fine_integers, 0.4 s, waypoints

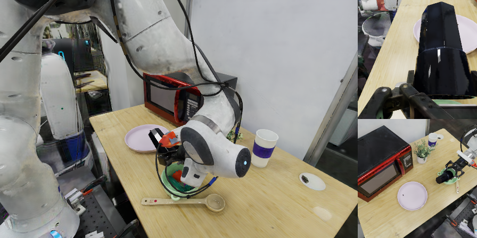R 400 -49 141, 6 88 -48, 100 -7 0, 74. Camera 58 -475 598, 59 63 -50, 74 -68 1
39991,-4939,14108,-16272,-15177,-9633,7392

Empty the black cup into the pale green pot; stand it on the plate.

41176,771,19108,-19600,-18699,-5620,3404
